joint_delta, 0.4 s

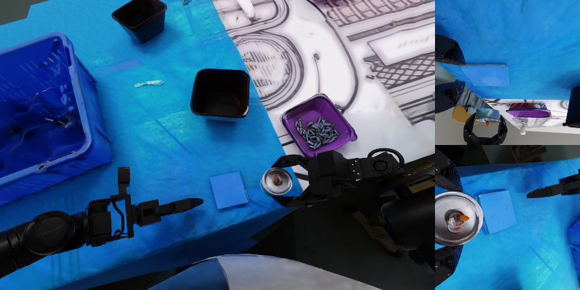R joints 20 -35 14 -127 16 21 69, 235 -78 79, -1 70 -71, 100 0 -1, 76. L joints 29 71 -30 -113 106 18 -19, 170 132 51, 27 -84 -47, 14 -45 88, 24. Camera 145 40 649, 32 7 -94, 5 -100 -6

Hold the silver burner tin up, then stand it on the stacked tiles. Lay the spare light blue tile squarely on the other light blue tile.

R485524544495531525487459 L500500500500500500500501
